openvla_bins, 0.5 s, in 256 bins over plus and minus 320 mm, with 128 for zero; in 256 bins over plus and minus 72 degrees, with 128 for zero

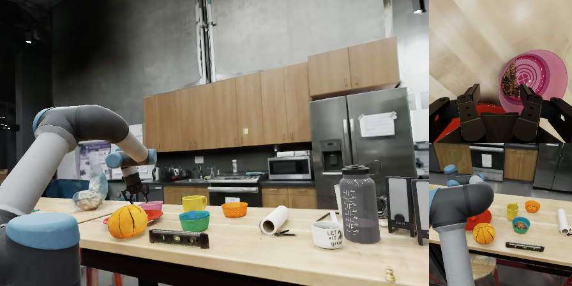R -388 311 1286, 29 96 4, 88 -28 39, 57. Camera 274, -8 -100 5

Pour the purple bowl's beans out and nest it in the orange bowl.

128 128 128 128 128 128 3
